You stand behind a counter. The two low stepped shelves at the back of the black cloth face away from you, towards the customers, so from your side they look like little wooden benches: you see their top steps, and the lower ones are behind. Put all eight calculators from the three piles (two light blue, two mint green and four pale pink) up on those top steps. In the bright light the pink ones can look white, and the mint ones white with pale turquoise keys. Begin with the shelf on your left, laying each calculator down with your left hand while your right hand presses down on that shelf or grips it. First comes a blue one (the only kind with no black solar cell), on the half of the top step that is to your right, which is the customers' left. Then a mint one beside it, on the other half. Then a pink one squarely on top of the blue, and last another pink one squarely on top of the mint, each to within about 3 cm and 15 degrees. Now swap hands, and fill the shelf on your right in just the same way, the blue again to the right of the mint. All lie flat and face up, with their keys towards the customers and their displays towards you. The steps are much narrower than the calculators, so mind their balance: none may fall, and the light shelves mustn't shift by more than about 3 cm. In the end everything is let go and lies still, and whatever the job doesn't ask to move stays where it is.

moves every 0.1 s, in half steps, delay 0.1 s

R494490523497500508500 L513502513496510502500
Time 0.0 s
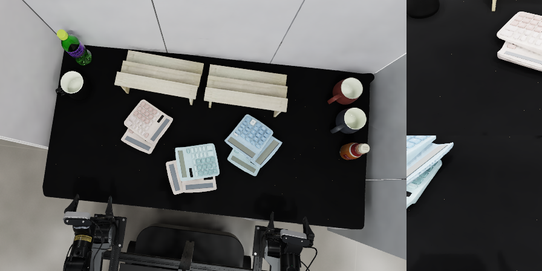C583 R570807225512553584599501485100 L410804240503552585600502495100

R488480545493500517500 L528502526494518504500
R481468568494500523483 L541502537493526509486
R476454580496500526483 L548502544493532509486
R474452580498500526491 L548502542493532509493
R474454582498500526480 L546502544493532507485
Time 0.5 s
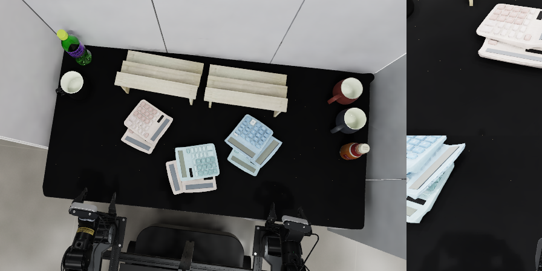C583 R567804234506561579598511484084 L416805245512557581598506481087

R475456584498502526481 L546502544493532507486
R475456584498502526491 L546498544494532506493
R471458585498502526480 L546496544496532506485
R469460585498502526481 L548494546498532506485
R470462583498502524491 L548494546498532506493
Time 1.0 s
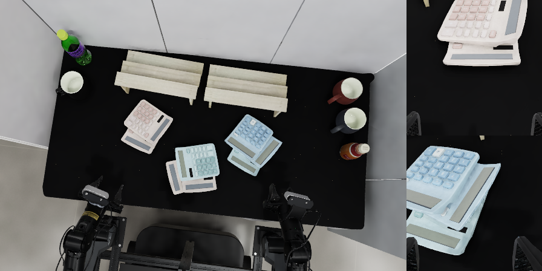C583 R561798251494566575594530481047 L425807254527564572590510457059

R463464583498500524480 L552494544500534506485
R457466584498500526480 L552496542500534506486
R454468582498500524491 L551496540500532506493
R452470580498500524482 L557498538503532508485
R448472578498500524482 L561498535505532508485
